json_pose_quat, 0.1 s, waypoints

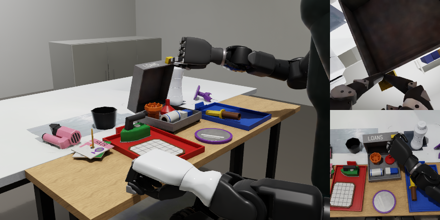R 557 -21 188, 96 10 -27, 4 88 47, 0, tips 20 81 202, 16 105 198, 3 69 135, -20 76 137, -43 84 138. L 254 395 31, 79 8 -61, 57 24 78, 17, tips 7 93 183, 9 132 180, 20 97 133, 42 104 129, 65 111 125. Camera -164 746 349, 67 -68 -29, -72 -70 0
{"right": {"position": [0.557, -0.021, 0.188], "rotation": [0.575, 0.159, 0.782, 0.182], "gripper": 0.000, "thumb": [0.020, 0.081, 0.202], "index": [0.016, 0.105, 0.198], "middle": [0.003, 0.069, 0.135], "ring": [-0.020, 0.076, 0.137], "little": [-0.043, 0.084, 0.138]}, "left": {"position": [0.254, 0.395, 0.031], "rotation": [0.325, 0.536, 0.719, 0.301], "gripper": 0.017, "thumb": [0.007, 0.093, 0.183], "index": [0.009, 0.132, 0.180], "middle": [0.020, 0.097, 0.133], "ring": [0.042, 0.104, 0.129], "little": [0.065, 0.111, 0.125]}}

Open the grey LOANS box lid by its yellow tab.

{"right": {"position": [0.601, -0.018, 0.198], "rotation": [0.595, 0.164, 0.764, 0.185]}, "left": {"position": [0.253, 0.396, 0.031], "rotation": [0.325, 0.539, 0.715, 0.303], "gripper": 0.020, "index": [0.009, 0.131, 0.179]}}
